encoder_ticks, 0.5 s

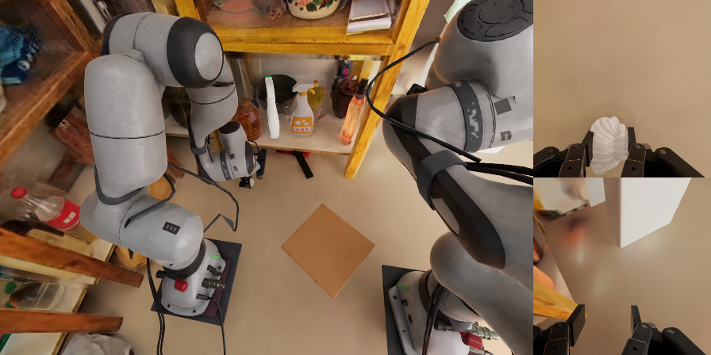R joints -9 -60 32 -163 6 131 43, 364 -270 340, 46 -30 -84, -54 -84 1, 52. L joints -9 35 -9 -150 -36 186 107, 370 262 -101, 1 -2 -100, -100 -4 -1, 37. Camera -122 18 783, 50 16 -85, 17 -98 -9
1944,1364,2410,195,2113,3540,2533,52,1951,2441,1951,341,1642,4170,3262,37

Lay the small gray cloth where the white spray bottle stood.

1944,1364,2410,195,2113,3540,2533,51,1940,2405,1956,318,1636,4152,3253,0
